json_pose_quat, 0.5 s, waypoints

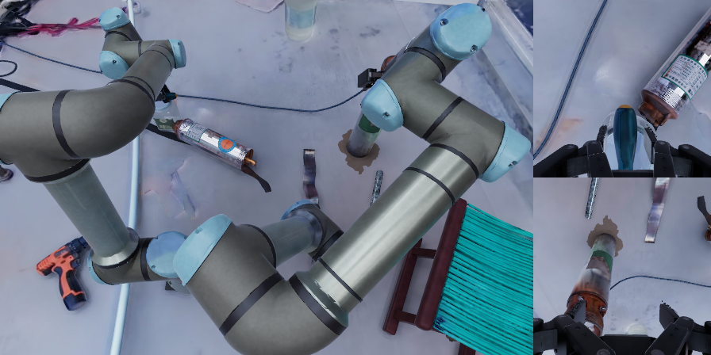R 377 -287 446, 52 -1 -86, -2 100 -3, 88. L 590 382 165, 4 -17 -98, -98 -22 0, 46. Camera -173 -19 979, 47 2 -88, 4 -100 0
{"right": {"position": [0.377, -0.287, 0.446], "rotation": [0.269, -0.011, 0.963, -0.010], "gripper": 0.088}, "left": {"position": [0.590, 0.382, 0.165], "rotation": [0.055, 0.778, -0.622, 0.069], "gripper": 0.046}}

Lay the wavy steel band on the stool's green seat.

{"left": {"position": [0.590, 0.382, 0.252]}}
